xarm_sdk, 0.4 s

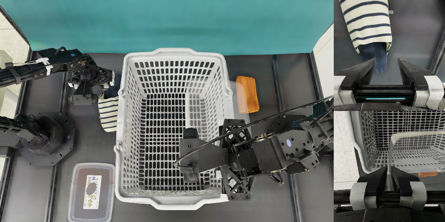R -141 -96 383, 12 17 -98, 99 0 12, 1. L 174 281 98, 0 -2 -100, -3 100 -2, 45. Camera -239 21 953, 35 0 -94, 1 -100 0
right.set_servo_cartesian([-140.9, -95.9, 383.5, 173.1, -9.5, 91.3])
right.set_gripper_position(16)
left.set_servo_cartesian([173.7, 280.7, 97.7, -179.1, 0.2, -178.4])
left.set_gripper_position(596)

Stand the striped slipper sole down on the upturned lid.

right.set_servo_cartesian([-166.6, -145.8, 382.7, 172.6, -6.8, 91.0])
right.set_gripper_position(0)
left.set_servo_cartesian([166.3, 285.0, 68.5, -179.9, -0.3, -178.6])
left.set_gripper_position(597)
